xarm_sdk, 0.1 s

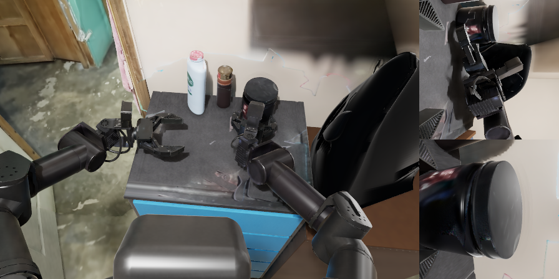R 718 -151 16, 90 -16 -40, -18 -98 -2, 103. L 548 74 91, 17 -97 -14, -99 -17 0, 103. Camera 0 -48 867, 57 5 -82, 10 -100 0
right.set_servo_cartesian([718.0, -150.5, 16.4, -177.7, -66.4, -12.5])
right.set_gripper_position(850)
left.set_servo_cartesian([548.1, 74.0, 90.8, -179.4, -81.7, -80.8])
left.set_gripper_position(848)

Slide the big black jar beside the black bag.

right.set_servo_cartesian([717.9, -151.3, 20.1, -178.7, -66.5, -10.0])
left.set_servo_cartesian([548.1, 74.0, 90.8, -179.2, -81.8, -81.0])
left.set_gripper_position(850)
